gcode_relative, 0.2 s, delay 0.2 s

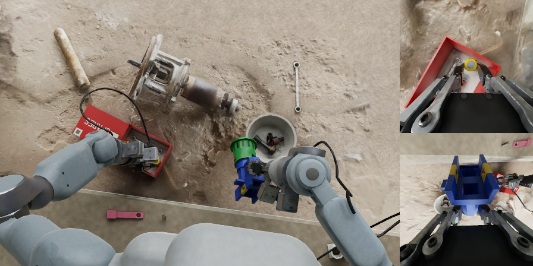R 289 -79 287, 14 32 -94, 0 95 32, 34. L 306 223 42, 9 -42 -90, -98 -19 -1, 29. Camera 100 44 1551, 21 3 -98, 14 -99 0

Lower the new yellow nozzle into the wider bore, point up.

T1 G91 G1 X-21.4 Y9.8 Z-4.9 A-0.9 B10.1 C-1.1 S0.0
T2 G91 G1 X0.0 Y0.0 Z0.0 A0.0 B0.0 C0.0 S0.0
